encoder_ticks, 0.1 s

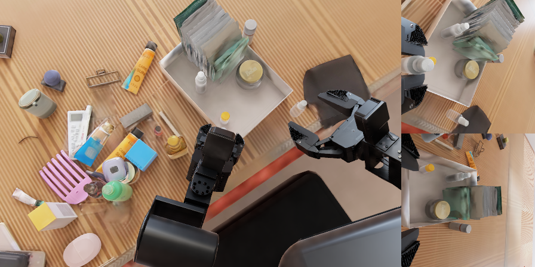R joints 57 -10 -3 -145 -7 26 3, 274 -220 212, 82 14 -56, 16 -99 -1, 82. L joints -1 25 -42 -130 14 63 -5, 325 -50 173, 43 -57 -70, -80 -60 0, 27. Camera 218 81 1003, 16 -11 -98, -55 -83 0
2701,1935,2013,398,1967,2349,2082,82,2035,2332,1573,569,2205,2765,1997,27

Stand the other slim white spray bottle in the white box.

2701,1935,2013,398,1967,2349,2082,82,1974,2271,1552,617,2200,2797,2000,0
